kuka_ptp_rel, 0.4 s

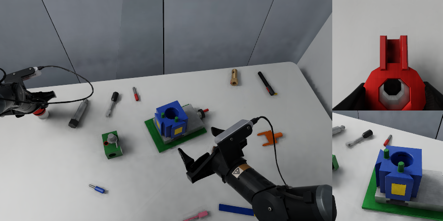R joints 66 86 -23 59 -44 -32, 251 -68 182, 82 39 -42, 44 -90 1, 99. L joints 12 125 -84 8 22 -15, 507 424 70, 47 16 -87, 33 -94 0, 48. Camera 10 48 710, 55 -8 -83, -14 -99 0

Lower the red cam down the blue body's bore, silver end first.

R: GRIP(99.8)
L: PTP_REL {A1 0.09, A2 -2.05, A3 -0.87, A4 -0.99, A5 3.03, A6 1.14}
L: GRIP(2.9)
